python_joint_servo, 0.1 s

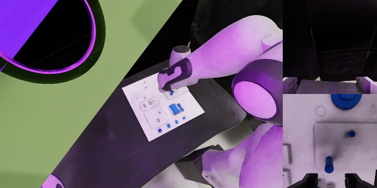R joints 21 18 -28 -141 16 148 32, 439 -320 87, -15 1 -99, -12 -99 0, 37. L joints 1 -39 0 -158 2 177 45, 463 259 495, 85 2 -53, 1 -100 -2, 78. Camera 197 71 813, 39 -26 -89, -55 -83 0
right.servo_j([0.370, 0.319, -0.483, -2.469, 0.272, 2.582, 0.560])
right.gripper.move(0.037)
left.servo_j([0.021, -0.682, 0.001, -2.765, 0.037, 3.094, 0.777])
left.gripper.move(0.078)

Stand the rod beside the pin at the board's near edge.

right.servo_j([0.371, 0.348, -0.477, -2.444, 0.292, 2.555, 0.554])
